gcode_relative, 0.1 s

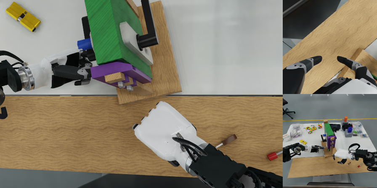R 262 -40 154, -21 27 -94, 57 82 11, 29, tips -3 111 204, -4 160 210, -13 120 143, -34 125 144, -52 130 146. L 414 101 100, 1 -100 -6, 64 5 -76, 17, tips 11 117 205, 12 155 209, 20 119 144, 41 125 145, 59 131 146. Camera 317 -162 859, 6 22 -97, 12 -97 -21

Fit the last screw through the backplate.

T1 G91 G1 X0.0 Y0.0 Z0.0 A0.0 B0.0 C0.0 S35.9
T2 G91 G1 X0.1 Y-0.7 Z-0.3 A0.0 B0.0 C0.0 S0.0
